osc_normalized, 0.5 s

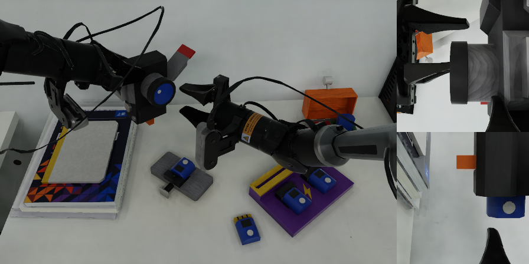R 473 70 160, 58 81 -2, 15 -9 98, 43. L 467 159 237, 51 -65 -57, 76 64 -6, 38. Camera 6 29 581, 67 3 -74, 0 -100 -4

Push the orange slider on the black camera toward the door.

[0.015, -0.015, 0.001, 0.000, 0.000, 0.000, 0.12, 0.000, 0.000, 0.000, 0.000, 0.000, 0.000, 0.55]
